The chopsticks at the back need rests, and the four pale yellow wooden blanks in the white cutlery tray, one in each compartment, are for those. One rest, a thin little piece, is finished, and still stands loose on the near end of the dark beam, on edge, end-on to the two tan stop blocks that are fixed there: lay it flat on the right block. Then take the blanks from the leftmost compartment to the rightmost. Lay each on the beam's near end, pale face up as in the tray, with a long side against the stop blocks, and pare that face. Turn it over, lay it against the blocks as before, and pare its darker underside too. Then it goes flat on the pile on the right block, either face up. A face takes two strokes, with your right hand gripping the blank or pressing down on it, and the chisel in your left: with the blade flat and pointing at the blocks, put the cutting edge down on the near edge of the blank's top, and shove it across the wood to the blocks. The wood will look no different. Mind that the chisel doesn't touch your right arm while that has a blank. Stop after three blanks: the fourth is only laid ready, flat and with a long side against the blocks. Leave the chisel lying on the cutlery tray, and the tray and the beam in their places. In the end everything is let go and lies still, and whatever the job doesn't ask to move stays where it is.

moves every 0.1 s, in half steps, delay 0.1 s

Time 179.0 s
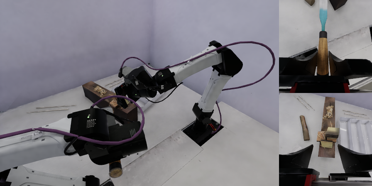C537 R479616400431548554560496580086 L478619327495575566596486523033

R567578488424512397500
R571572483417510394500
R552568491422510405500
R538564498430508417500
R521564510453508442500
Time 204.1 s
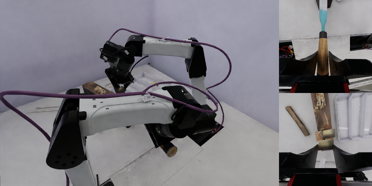C537 R475610408465584540576501565049 L515615339478575562587486548033

R510516522478488479490
R517520496474488479490
R523520474468490481490
R530520462469490483490 L497496499
R530516460470492484490 L497496499
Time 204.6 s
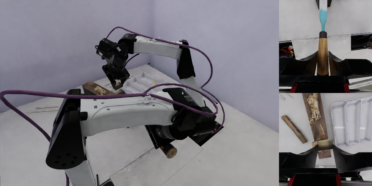C537 R471613419470586540578499562049 L516616339478575562587487547033

R529510458474490487490
R530504455475490488490
R532500451476490490490
R533498453476490490490
R531498454476490490490
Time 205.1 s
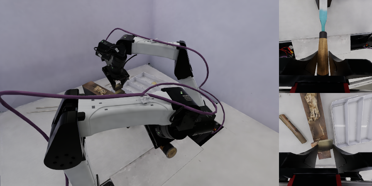C537 R471615420472588538578498562049 L515615339479575562587486547033

R531498454476490490490
R530498455479490490490
R525500463483492493490
R520498469487494495490
R513496476491496497490
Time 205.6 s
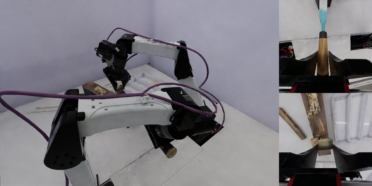C537 R473615416474591532577499564049 L515615339479575562587486547033

R509492484493496500490
R504490492
R499490498
R498488501
R499492503
